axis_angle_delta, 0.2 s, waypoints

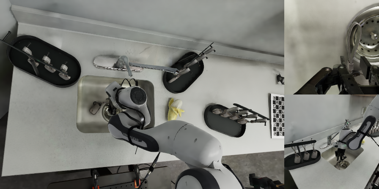R 556 20 38, 5 15 -99, -100 7 -4, 31. Camera 441 204 1018, 15 -36 -92, -4 -93 36

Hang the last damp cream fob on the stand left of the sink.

position: 0.1 1.0 -0.7; rotation: 0.99 -0.07 -0.08 19.8; gripper: 3.1
